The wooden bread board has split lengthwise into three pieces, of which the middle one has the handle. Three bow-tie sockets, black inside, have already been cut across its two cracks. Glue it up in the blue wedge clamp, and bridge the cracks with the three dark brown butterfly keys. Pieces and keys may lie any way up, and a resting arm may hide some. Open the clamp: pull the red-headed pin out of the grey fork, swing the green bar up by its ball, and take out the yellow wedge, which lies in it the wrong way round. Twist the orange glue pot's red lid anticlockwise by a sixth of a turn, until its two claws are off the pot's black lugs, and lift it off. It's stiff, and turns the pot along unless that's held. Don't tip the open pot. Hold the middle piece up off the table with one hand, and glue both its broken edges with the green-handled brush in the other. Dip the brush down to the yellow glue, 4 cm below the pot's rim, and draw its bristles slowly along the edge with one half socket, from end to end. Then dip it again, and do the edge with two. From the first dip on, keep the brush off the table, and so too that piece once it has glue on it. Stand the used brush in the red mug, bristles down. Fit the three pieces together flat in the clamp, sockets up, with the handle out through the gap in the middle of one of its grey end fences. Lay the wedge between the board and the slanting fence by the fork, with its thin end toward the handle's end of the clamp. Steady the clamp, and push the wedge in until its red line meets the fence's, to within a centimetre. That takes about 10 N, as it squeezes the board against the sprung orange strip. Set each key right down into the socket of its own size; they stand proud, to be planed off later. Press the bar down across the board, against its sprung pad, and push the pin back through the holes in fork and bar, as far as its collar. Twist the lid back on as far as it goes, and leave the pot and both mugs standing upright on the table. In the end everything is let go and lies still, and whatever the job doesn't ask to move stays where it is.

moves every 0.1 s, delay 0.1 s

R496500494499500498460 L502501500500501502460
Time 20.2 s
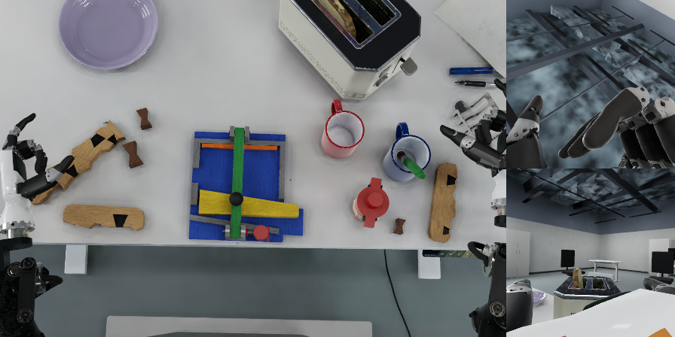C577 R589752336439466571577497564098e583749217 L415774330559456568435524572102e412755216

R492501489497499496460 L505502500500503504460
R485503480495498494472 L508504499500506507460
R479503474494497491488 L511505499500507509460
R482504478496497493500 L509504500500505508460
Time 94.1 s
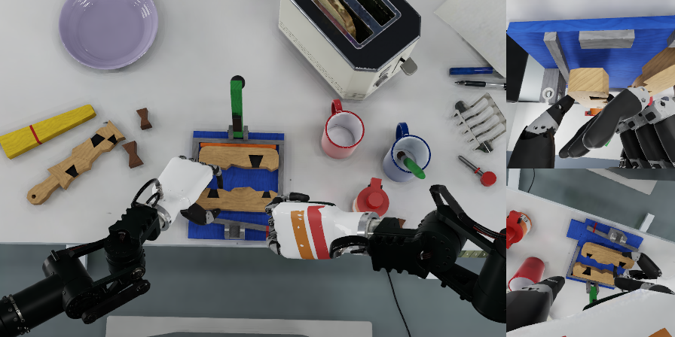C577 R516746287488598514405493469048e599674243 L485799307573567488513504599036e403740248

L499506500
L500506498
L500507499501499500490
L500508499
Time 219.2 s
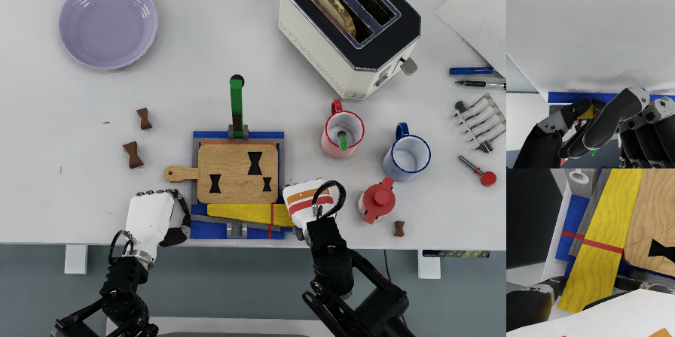C577 R518806300467594493476499597044e569754225 L471811302577560524471499596000e409754219

R493500498e502498503 L502499500
R494500498e502498503 L502499500
R495499498 L502499500
R495499498 L502499500
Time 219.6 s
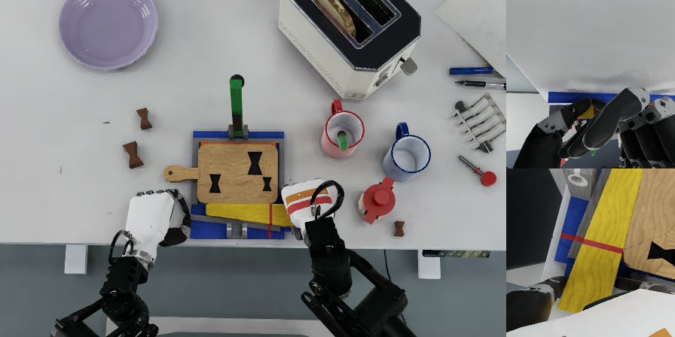C577 R518806300467594493476499597044e570754226 L471811302577560524471499596000e409754219

R495500498 L502499500
R495500498 L502499500
R495499498 L502499500
R495499498 L502499500
R496500498
R497500498 L502499500
R497499498499499502518 L499498500
R497499498499499502518 L497496499
R498492498500499501514 L489490502500499499500
R503485500500500500505 L481486504
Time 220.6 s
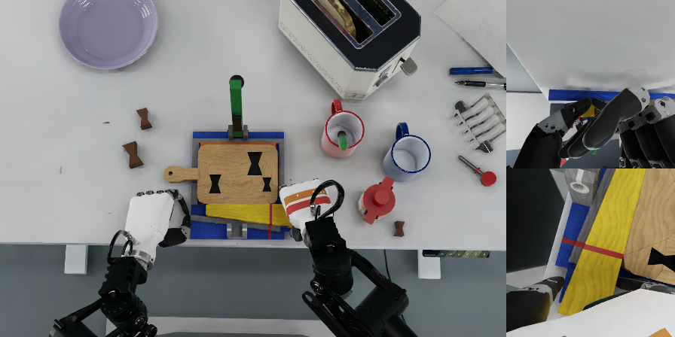C577 R516805299465593492475499597050e570754226 L470810302577559523472499596000e408754219

R505480501 L472484510501498498540
R505479502 L470483515502498498540e488495492
R504484503 L476487513502498499540e495498492
R503493502 L477491515501497498527
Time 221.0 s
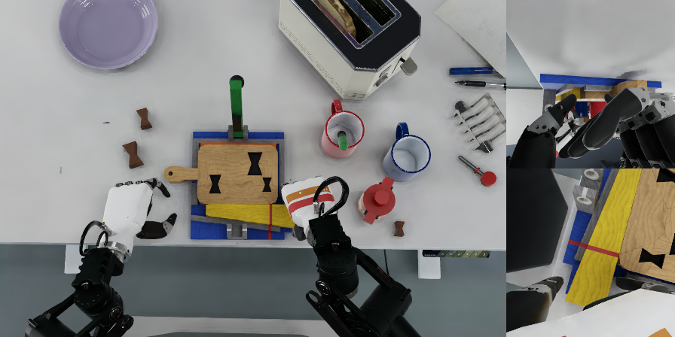C577 R517798299465593491474499597051e570754226 L462803306579557524471499596037e402751218

R502499501 L474491521500498498516
L473491524501498499507
R502500501 L474493527
L474496527501498499500
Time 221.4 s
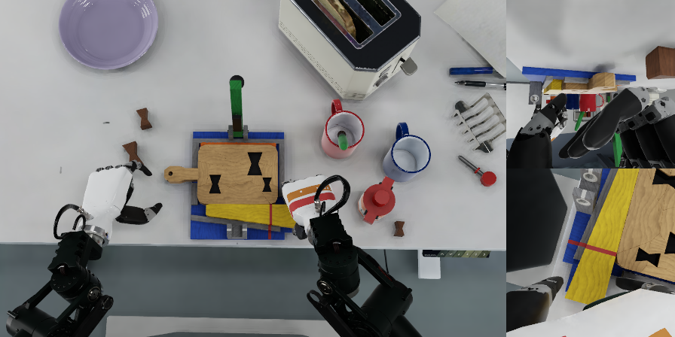C577 R517797299465593491474499597051e570754226 L453800313580554525470500595054e400750220

L476495527501497499500e500498512
L484497517
Re496502497 L488498514
Re496502497 L487500514501499499500
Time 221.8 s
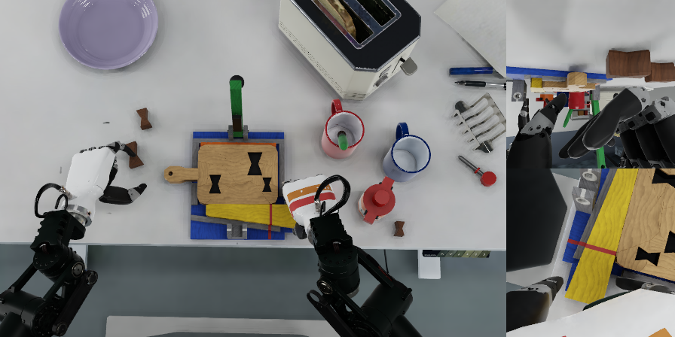C577 R518797300465593492475499597051e570754226 L447800321580553527468500595055e399749225

L487499515
L488499512
L490499510500498500500
L491499508
